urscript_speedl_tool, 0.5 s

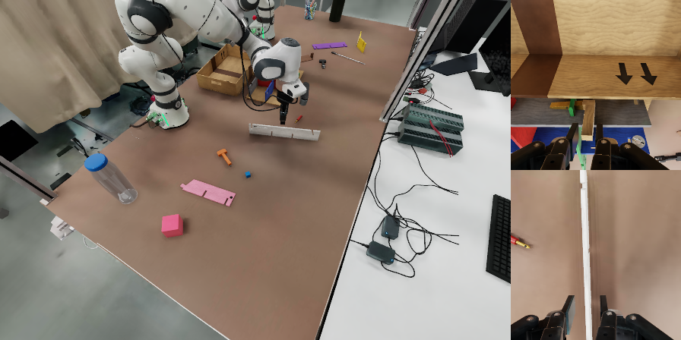R 115 743 826, 0 100 -2, -17 -2 -99, 32. L 8 744 1390, 52 83 -20, 37 -1 93, 24. Camera 858, -2 81 59, 100 2 0

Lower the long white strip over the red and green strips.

speedl(in_tool([0.000, -0.002, 0.076, 0.00, 0.00, 0.00]), a=5) # right
rq_move(163) # right
speedl(in_tool([0.000, 0.000, 0.000, 0.00, 0.00, 0.00]), a=5) # left
rq_move(186) # left
